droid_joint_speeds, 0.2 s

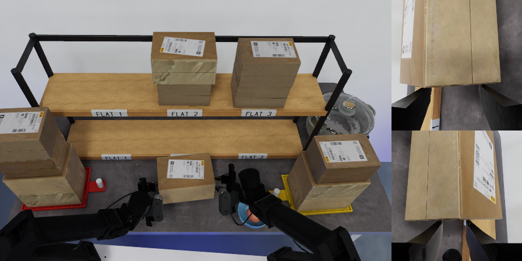R joints 30 64 27 5 -13 -76, 275 -105 111, 58 61 -55, 64 7 76, 29. L joints -53 62 18 13 -27 59, 245 105 90, 78 -36 -51, -58 -9 -81, 58. Camera -246 -16 1084, 61 -1 -79, 2 -100 2

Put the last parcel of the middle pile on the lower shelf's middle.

[-0.48, 0.51, 0.35, 0.15, -0.71, -0.21, 0.69, 0.59, 0.27, 0.32, 0.04, 0.62, 0.34, 0.35]
